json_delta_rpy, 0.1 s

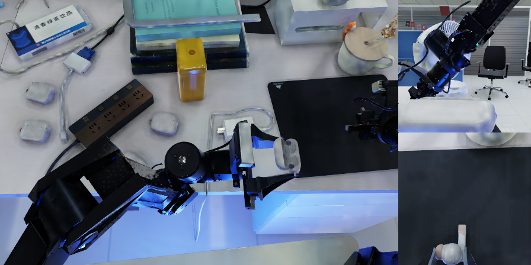R 332 -426 43, 68 4 -73, -1 -100 -6, 23. L 218 -201 136, -9 -96 26, -100 10 1, 59. Camera 21 -2 688, 43 -7 -90, -11 -99 3

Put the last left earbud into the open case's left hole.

{"right": {"position": {"x": 2.4, "y": 15.1, "z": 15.9}, "rotation": {"roll": 5.2, "pitch": 2.4, "yaw": -2.9}, "grip": 0.19}, "left": {"grip": 0.22}}
